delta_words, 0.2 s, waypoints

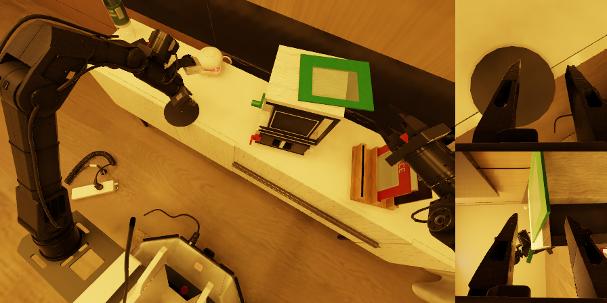R 332 381 229, -37 13 92, 7 99 -11, 40. L -117 557 413, 47 87 17, 44 -7 -89, 38. Camera 919, 0 92 38, 100 0 0

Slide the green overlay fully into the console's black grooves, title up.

R left 2 down 5 away 1 tipnear 1 open 1 L right 15 up 27 near 16 tipnear 4 ccw 7 close 7
